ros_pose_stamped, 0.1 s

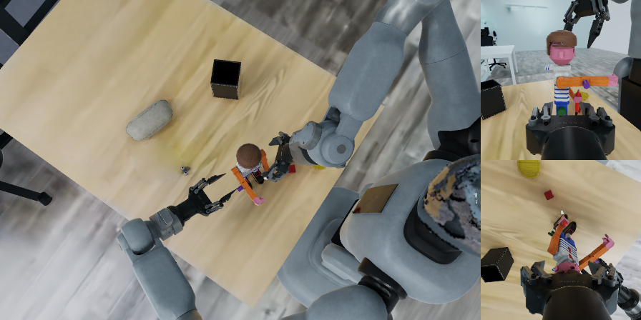R 346 14 274, 37 16 -91, -33 94 3, 84. L 408 112 175, -32 -91 -28, -94 33 0, 54. Camera 251 250 1356, 14 -18 -97, -82 -57 -1
right_pose: {position: {x: 0.3463, y: 0.0142, z: 0.2743}, orientation: {x: -0.159, y: 0.965, z: 0.049, w: 0.202}}
right_gripper: {position: 0.0838}
left_pose: {position: {x: 0.4080, y: 0.1115, z: 0.1745}, orientation: {x: 0.461, y: -0.653, z: 0.346, w: 0.491}}
left_gripper: {position: 0.0540}

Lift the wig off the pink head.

right_pose: {position: {x: 0.3510, y: 0.0145, z: 0.2974}, orientation: {x: -0.192, y: 0.954, z: 0.058, w: 0.221}}
right_gripper: {position: 0.0846}
left_pose: {position: {x: 0.4154, y: 0.0993, z: 0.1741}, orientation: {x: 0.456, y: -0.654, z: 0.343, w: 0.496}}
left_gripper: {position: 0.0541}
